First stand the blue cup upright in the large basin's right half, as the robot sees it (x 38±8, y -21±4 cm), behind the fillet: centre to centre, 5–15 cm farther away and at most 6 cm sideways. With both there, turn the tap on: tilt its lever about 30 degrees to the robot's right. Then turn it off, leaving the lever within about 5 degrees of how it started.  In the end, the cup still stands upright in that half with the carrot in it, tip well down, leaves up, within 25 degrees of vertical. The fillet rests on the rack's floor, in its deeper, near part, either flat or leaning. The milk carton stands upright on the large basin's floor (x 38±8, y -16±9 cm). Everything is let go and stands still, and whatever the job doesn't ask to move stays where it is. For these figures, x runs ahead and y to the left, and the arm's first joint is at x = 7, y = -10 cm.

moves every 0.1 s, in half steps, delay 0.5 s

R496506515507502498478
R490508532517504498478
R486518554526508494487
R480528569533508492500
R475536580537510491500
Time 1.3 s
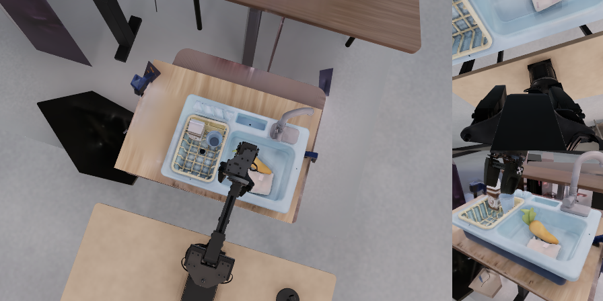C579 R503748271478589460418505557051

R474538586540512490500
R475538582538510489500
R476536576534508488500
R479532559522504493500
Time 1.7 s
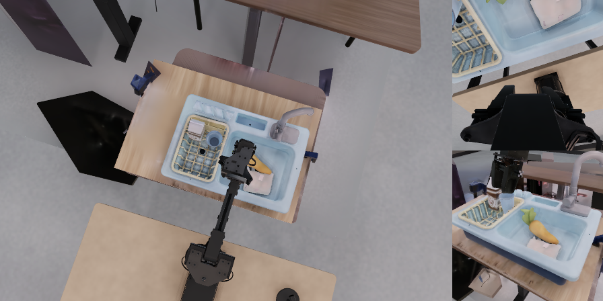C579 R503752278482594472420502561030

R481532543511502497500
R489528528
R489522520
R496510509
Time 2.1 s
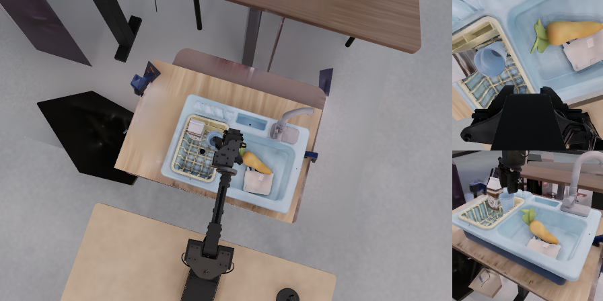C579 R498761295489599502425491566029

hold
R501494502
R501494502
R501496502
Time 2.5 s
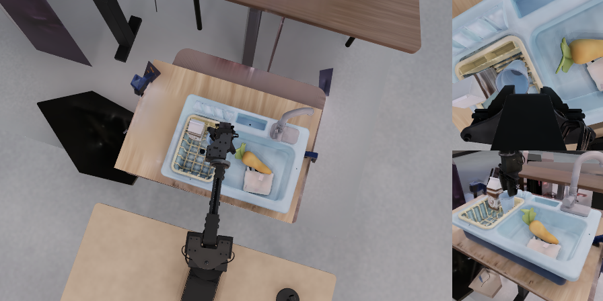C579 R495767303492599509426488566029

R501496502
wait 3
R501512498
R499524496
R499530496499498502500
R499530498
R500526500500498500500
R499526498
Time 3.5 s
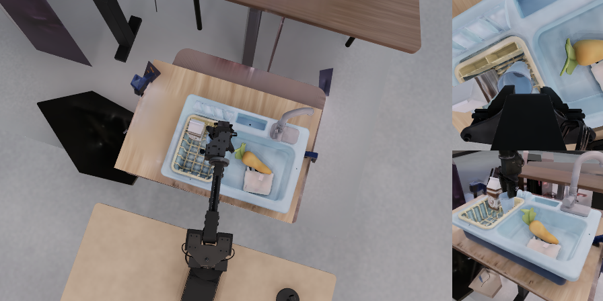C579 R494769305492599510426487566029

R499516498
R499508498
hold
hold
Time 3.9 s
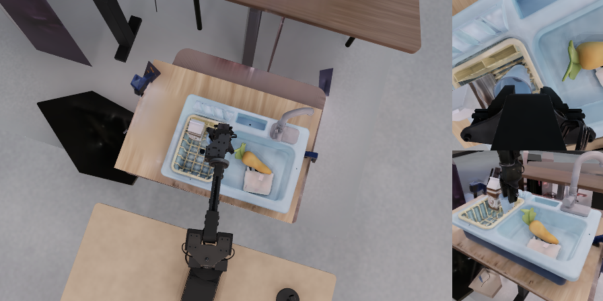C579 R494774305492599511426487566029

R501504498499498502471
R501502498499498502471
R500502500500500500485
R501502498500500500495
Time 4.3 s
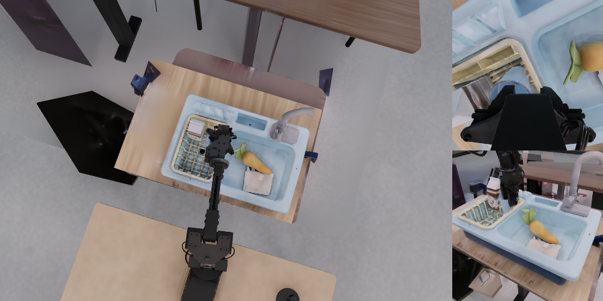C579 R494776304492599511426487566029

R501500498500500500495
R500500500500500500495
hold
hold
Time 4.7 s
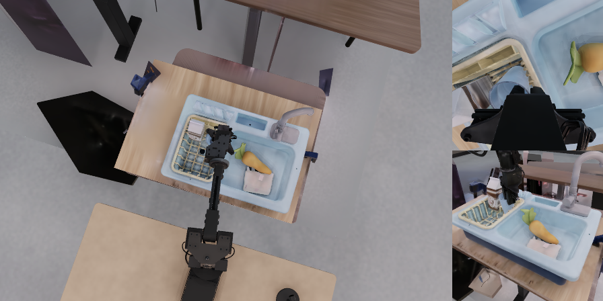C579 R494776304492599511425487565006

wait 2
R499476502502500501495
R501450504504500499495
R501422504
R501400504
R528410497
R554432489502502499495
R584474480498502499495
R607502478496504499495
R617510472495508497495
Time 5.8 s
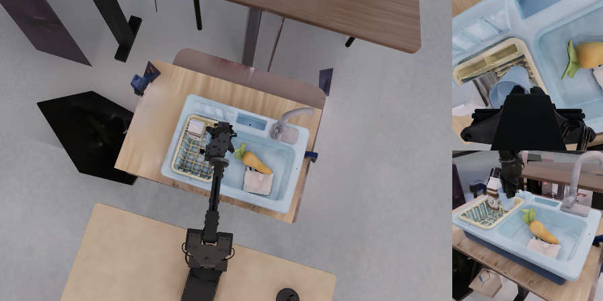C579 R494768305492599510425487565006

R617508472497506497495
R617508472497506497495
R618508469495506497495
R613520471495506497495
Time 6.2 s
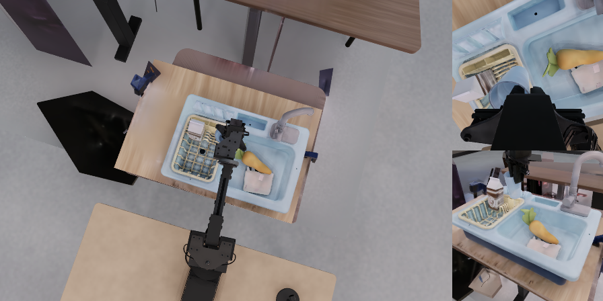C579 R507758302493599511423488563006

R608528474497506497495
R572550477496506499495
R542568482496506501495
R515554489
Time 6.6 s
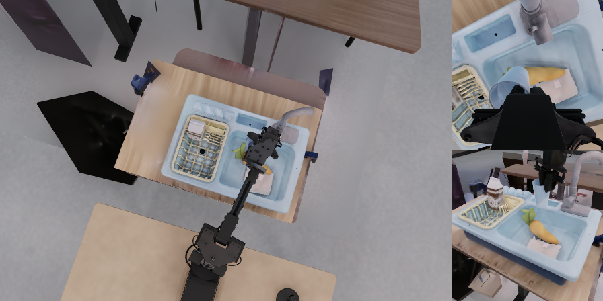C579 R528761297494600508423491563006

R505538495
R505512497
R504502499
R506498500
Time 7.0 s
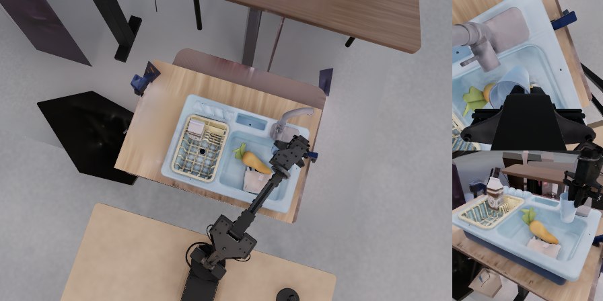C579 R541768293494600505425492565006

R505498497
R505498497
R506496500
R504496499
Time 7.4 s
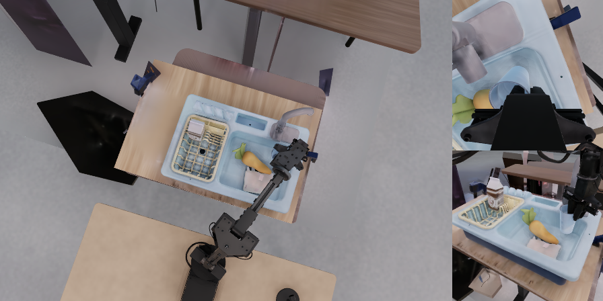C579 R542774293493600504425493566006

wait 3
R502510499501500502495
R505522497504500507495
R505528497502502507495
R501530496
R496528501
R496526501
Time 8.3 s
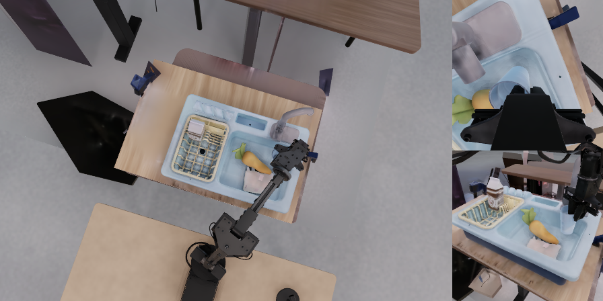C579 R542775292494600504425493566006

R496516501
R496508501
R495502503
R496502501
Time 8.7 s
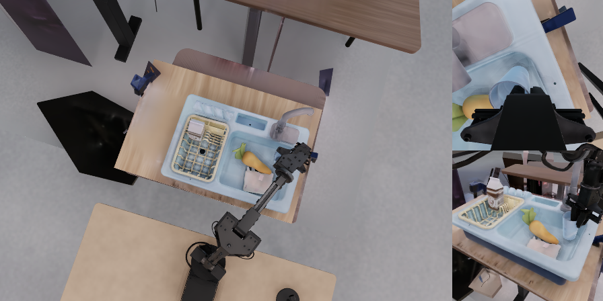C579 R544779291494600504425493565006

R495502503501500502514
R495502503501500502514
R498502501501500502511
hold
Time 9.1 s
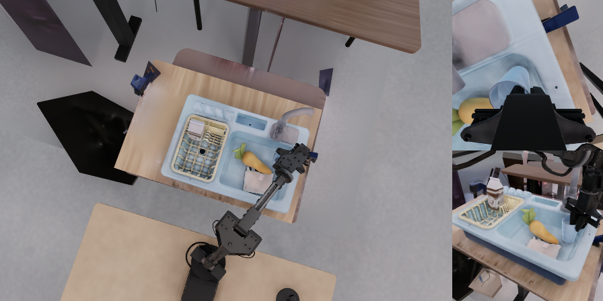C579 R544781291493600504425493565006

hold
hold
hold
hold
hold
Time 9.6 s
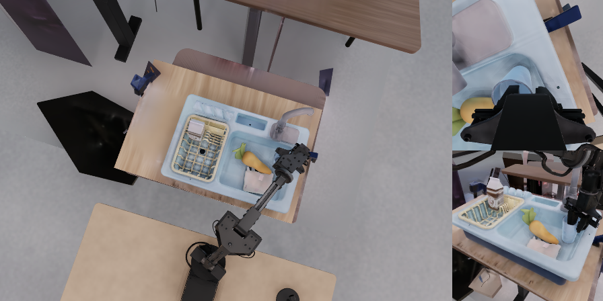C579 R544781291492600504425491565019

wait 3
R502474501
R503446503503500497500
R496426515512490485510
R485418527519480476510
R472426538527468466505
R459442547535460460500
R454448550536458456500
R454446548536458456500
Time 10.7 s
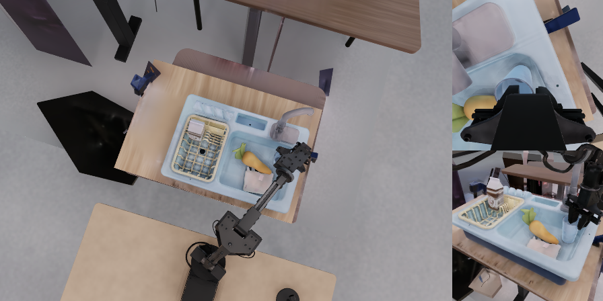C579 R544778292493600506424491565021

R466462543529468466500
R476482537519476476500
R491512527507486487500
R498528522502494494500
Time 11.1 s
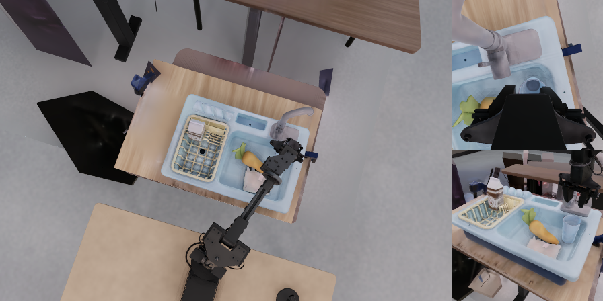C579 R540766300513594530410499544028

R502526517
R502528515
R499516510
R497506503
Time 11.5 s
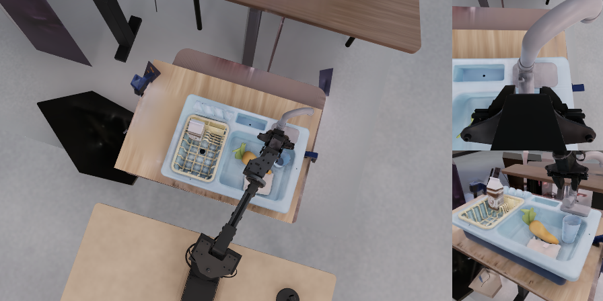C579 R537762308523585548405509529028

R496498501
R496498501
R497498503499498498472
R497498503499498498472
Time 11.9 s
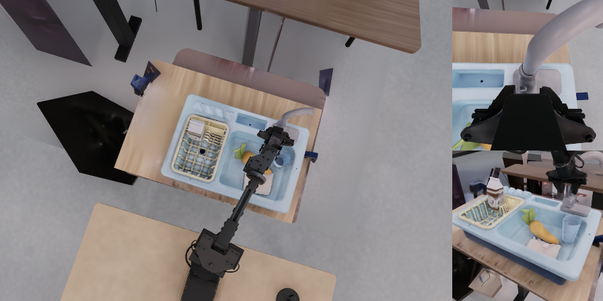C579 R538767310523585548405509529028

R496498501501498498486
R502498501500500500494
R502498501500500500494
R502498501500500500494
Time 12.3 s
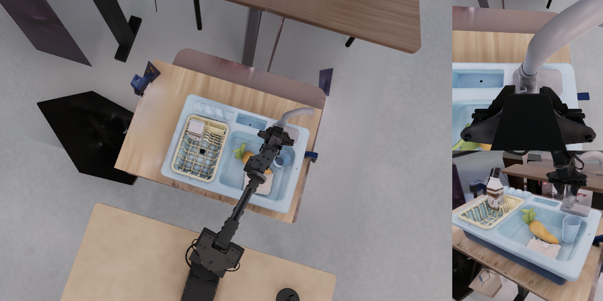C579 R538767310523585548405510529022

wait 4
R507496498505502514494
R513492497511504530494
R515490500515502537494
R515492498515502537494
R515494500515502537494
R515494500515502539494
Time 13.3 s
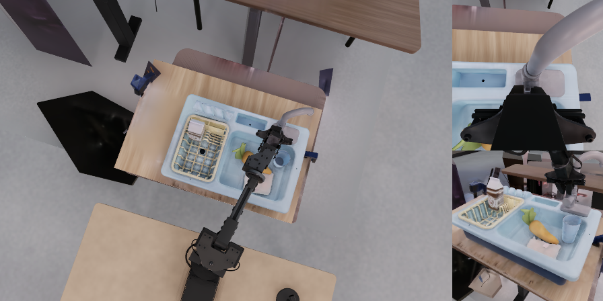C579 R537767311522585548404509527008

R515496500514502535494
R515496500512502532494
R510496501508502518494
R508496500505504505494
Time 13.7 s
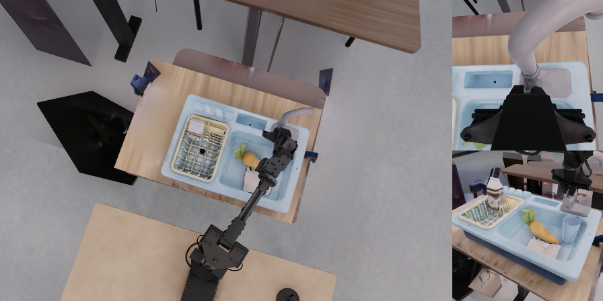C579 R538767310498583555406480527008

R504494501
R504496501
R502496501
R502496501
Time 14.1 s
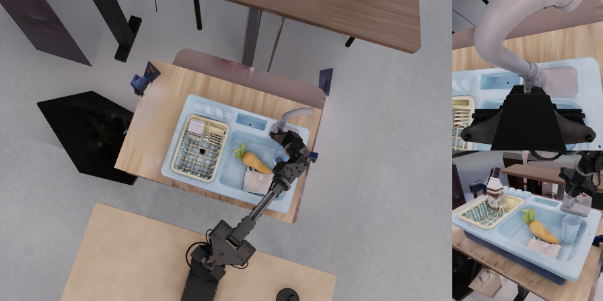C579 R539767310482578560412461525008

R502496501
hold
hold
hold
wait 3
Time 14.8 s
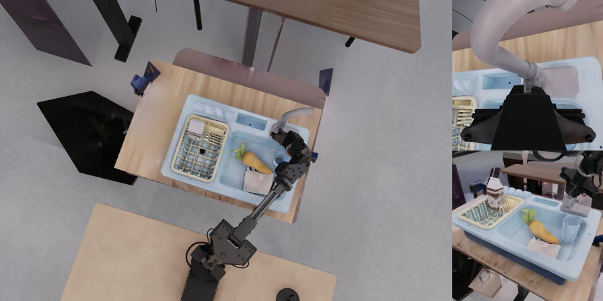C579 R539767310481577560412459525008

R493500502494500484494
R485502500490500468494
R485500502486498459494
R484496506488498460494
R484498506488498458494
R484500506488496458494
R484498506489496462494
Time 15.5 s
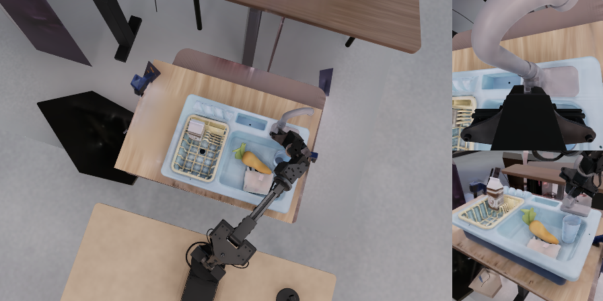C579 R539767310485579559411463526008

R486500507489496464494
R488500505493496478494
R491498504498496491494
hold
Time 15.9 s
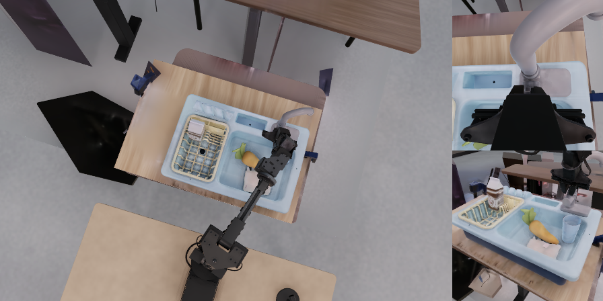C579 R537767310511585551404496528008

hold
R498498501501498496521
R498498501501498496521
R500500500499500498516
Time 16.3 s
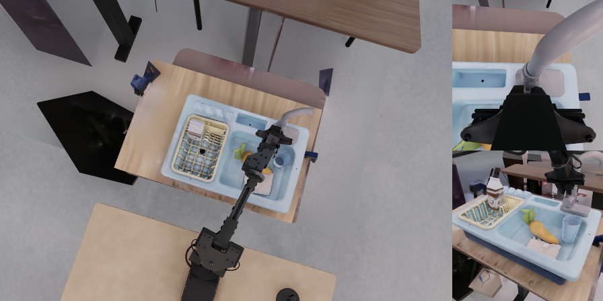C579 R537767311523585547405511528008

hold
hold
hold
hold
R495486488499500504500
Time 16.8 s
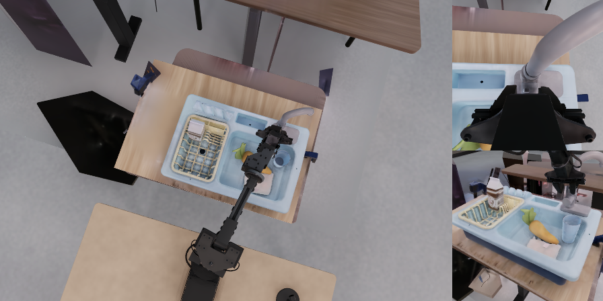C579 R537767311525584548405513528027

R490470477498502506500
R482466473500522506524
R478472472502542507524
R475492477500556506513
R471512484500562508500
R470520490500562508500
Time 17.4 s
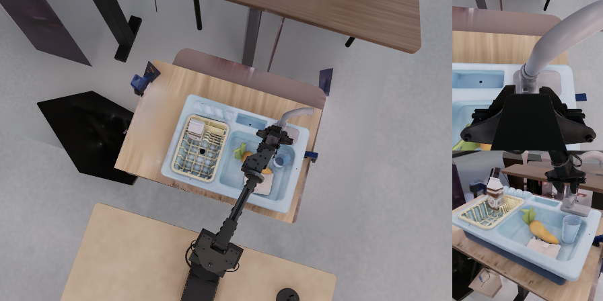C579 R537764309525585547405513528027

R471518492500562508500
R473516493500564508500
R473518493501564511500
R473518493501564511500
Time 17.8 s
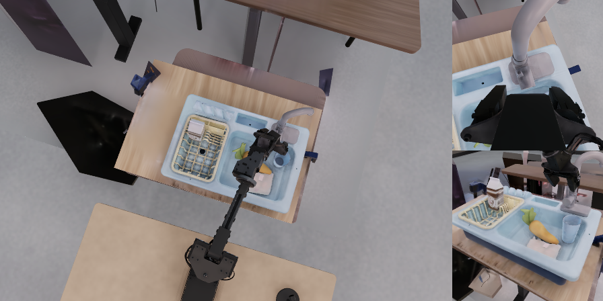C579 R532762304537586536425504566050

R473518491499564510500
R473520491499566510500
R471522491501566513500
R471524491501566513500
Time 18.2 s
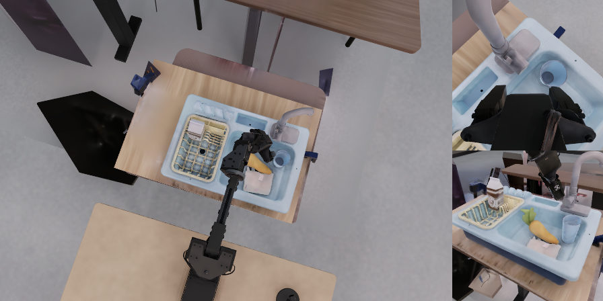C579 R526765302543588517466498594050

R471526491500566515500
R478548490499552512500
R484570490497538510500
R491564494497520505500
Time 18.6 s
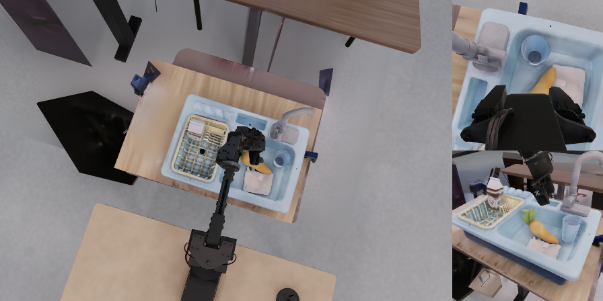C579 R522768300542591500509496599050

R497550497497506503500
R498526499
R498512499
R498504501
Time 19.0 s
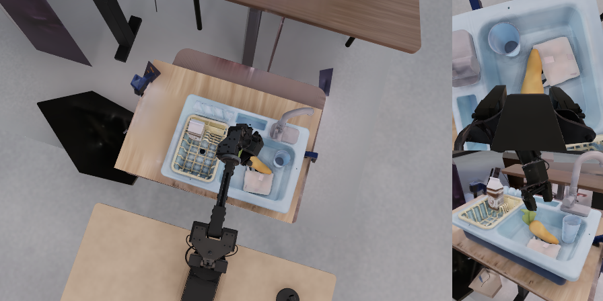C579 R518774299533593485550496586050

R498506501
R499504502
R498504501
R498504501
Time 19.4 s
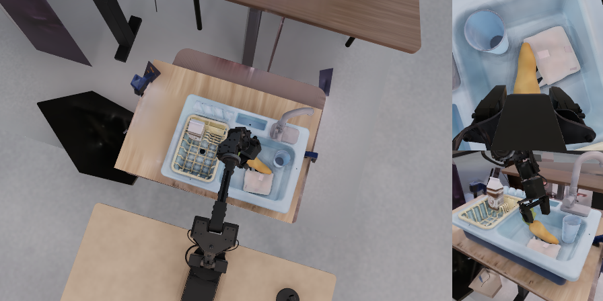C579 R517781298530593482554499584050

hold
hold
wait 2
R502514499
R504530499500498500500
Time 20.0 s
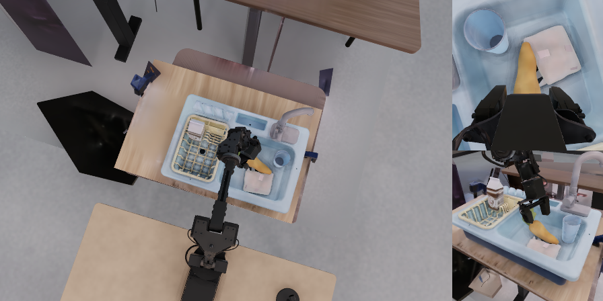C579 R517781299530594482555499584050

R502540499
R501540498
R501538498
R501534496
R501520498
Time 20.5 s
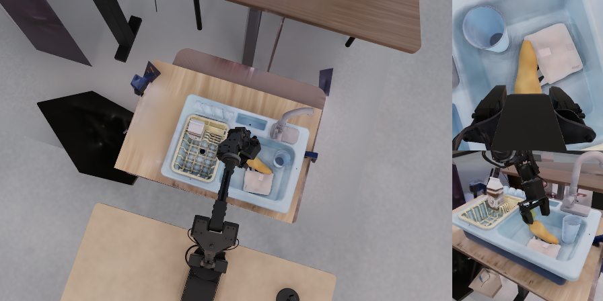C579 R517784299530594483554498584050

R502506499
hold
hold
R502500501499498498460
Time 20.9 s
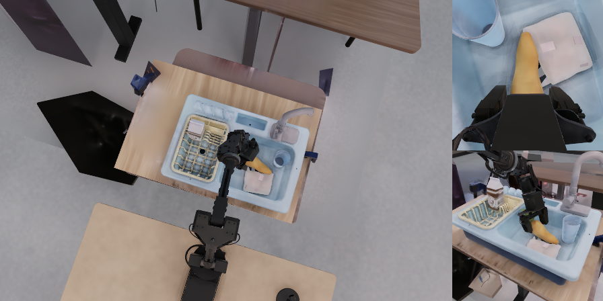C579 R516791299529594483554499584050

R502498501501498498460
R500500500501500498464
R502500501500500500469
R502498501500500500469
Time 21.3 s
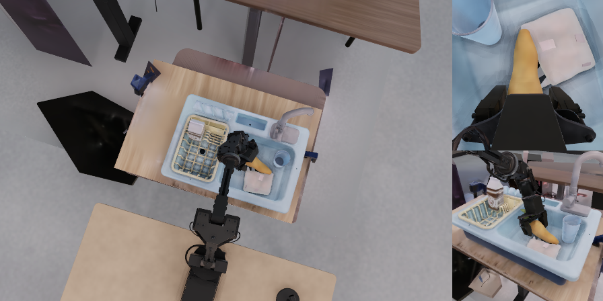C579 R516793299529594482554500584050

R502500499500500500469
hold
hold
hold
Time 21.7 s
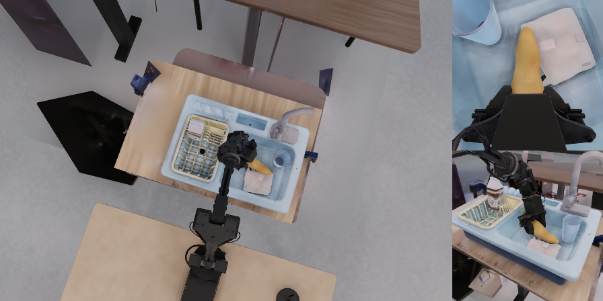C579 R516793299529594482554500584033

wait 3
R499476502505500505490
R501454504510500511490
R506424502517502521490
R512400501525506529490
R525396498535508540490
R530400495543510550490
R539408492542512552490
R543416493542512552490
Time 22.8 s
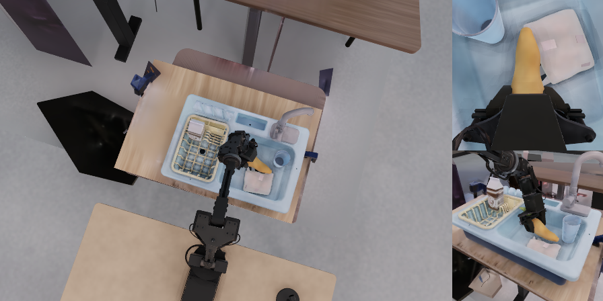C579 R516789299524596485552500585033

R547436496540510552490
R551454495538510553490
R556470498539510556490
R560484499539510556490
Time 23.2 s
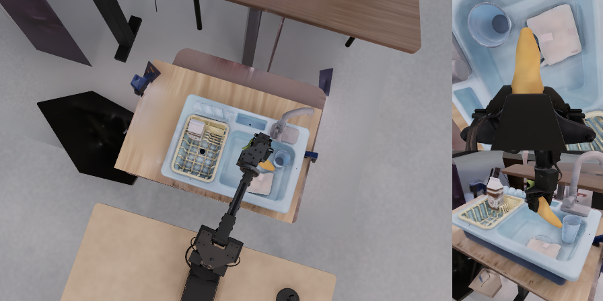C579 R519770300492599508555498583032

R562494500537510555490
R564498500536508553490
R550504498527506540490
R538506497519506530490
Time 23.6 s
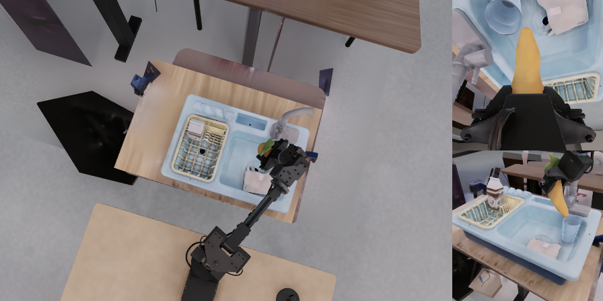C579 R526755299457583536561496580032

R517498498511502515490
R509496498
R502496499
R502496499
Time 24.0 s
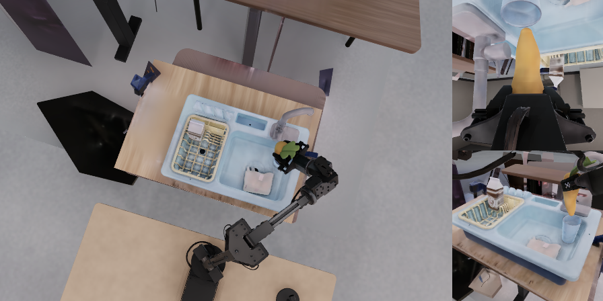C579 R537753300434550556565501576032

R502496499
R501496498
R500496500
hold
